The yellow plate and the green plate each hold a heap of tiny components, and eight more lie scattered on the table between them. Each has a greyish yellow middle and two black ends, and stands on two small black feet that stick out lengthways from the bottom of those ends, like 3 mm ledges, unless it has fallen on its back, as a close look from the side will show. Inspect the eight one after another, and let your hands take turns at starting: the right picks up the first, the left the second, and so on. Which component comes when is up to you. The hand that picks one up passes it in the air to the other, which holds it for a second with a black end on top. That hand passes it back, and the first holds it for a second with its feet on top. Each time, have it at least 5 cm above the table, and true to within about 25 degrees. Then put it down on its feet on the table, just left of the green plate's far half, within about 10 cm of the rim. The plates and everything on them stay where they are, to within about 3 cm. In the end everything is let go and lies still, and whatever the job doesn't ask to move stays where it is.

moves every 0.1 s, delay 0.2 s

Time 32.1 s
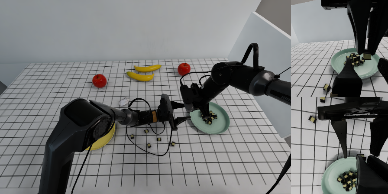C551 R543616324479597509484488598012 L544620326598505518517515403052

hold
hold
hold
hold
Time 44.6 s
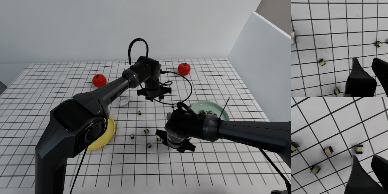C551 R526637295505599513590501455030 L504620341515597518598483508030

L441473473487444487500
L444474476490444486500
L445474477491443485500
L453478480492449486500
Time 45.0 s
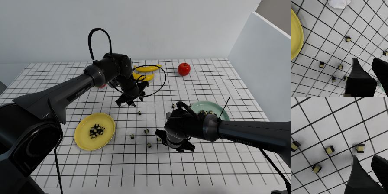C551 R526637295505599513590502455030 L484612331517598514572478566030

L460481482493456488500
L475487488496470491500
L486491493498482494500
L495495497499491496500
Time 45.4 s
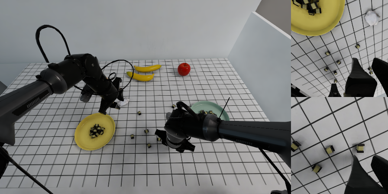C551 R526637294505599513590502455030 L469606324520596517527478594030

L499496499500496497500
L500497499500497498500
L500497499500498498500
L500496499
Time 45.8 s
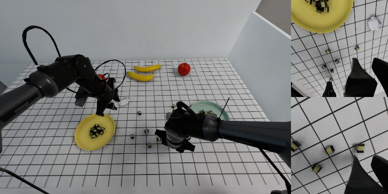C551 R526637294505599513590501455030 L468605323521596518521477595030

L500496499
L501497499
hold
hold
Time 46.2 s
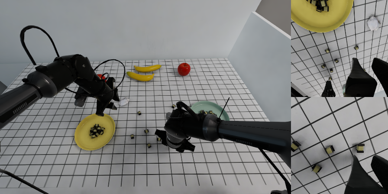C551 R526637294505599513590501455030 L468605323522596519520477595030

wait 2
R502504500500501500500
R503509501500502500500
R503517500
R504523499
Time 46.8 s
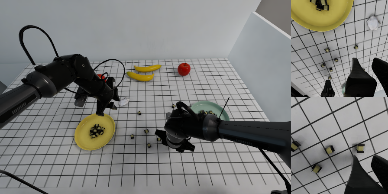C551 R526637295505599513590502456030 L469605323522596519519477595030

R505520498
R505514498
R505507499
R506504499
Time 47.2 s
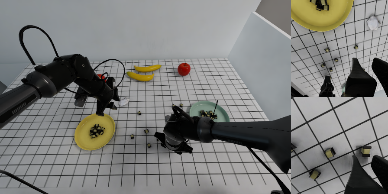C551 R525643295503599513589503455030 L469605323522596519519477595030

R506503499
R506503498
R507503498
R506503499
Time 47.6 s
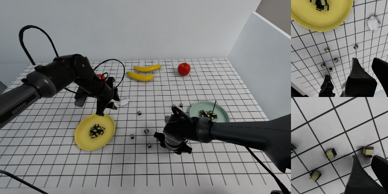C551 R525643294503599513589503455030 L469605323522596519519477595030

R503501500
hold
hold
hold
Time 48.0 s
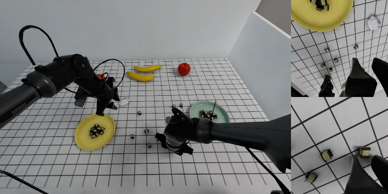C551 R526644294505599513589501455030 L469605323522596519519477595030

R501500501
R502499502
R502499502
R501500501
R501500501
hold
R501499500500500500471
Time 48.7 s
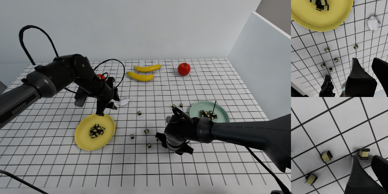C551 R527644294505599513589501454030 L469605323522596519519477595030

R500499500500500500471
R500500500500500500486
R500500500500500500489
R499499500500500500489
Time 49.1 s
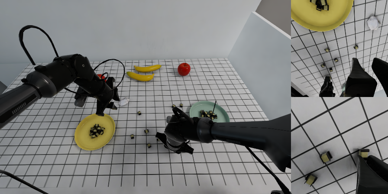C551 R527644294505599513589501454012 L469605323522596519519477595030

R500499500500500500489
R499494500
R499488501
R490475509507489505490
R479463519514479511490
R463466531523466516490
R453475538530457519490
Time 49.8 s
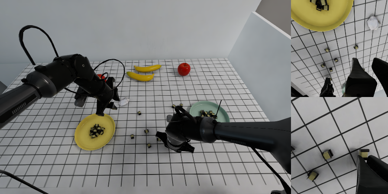C551 R524637298497598521593510466012 L469605323522596519519477595030

R447483540534452518490
R443484540536450518490
R441481540538451517490
R441482539539452516490
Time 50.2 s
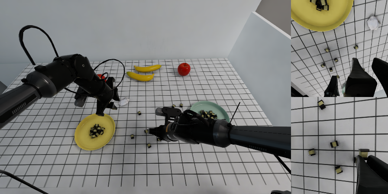C551 R509632310465584541594531517012 L469605323522596519519477595030

R441482535541454517490
R442481531543456519490
R443476530545459522490
R444472528547461525490
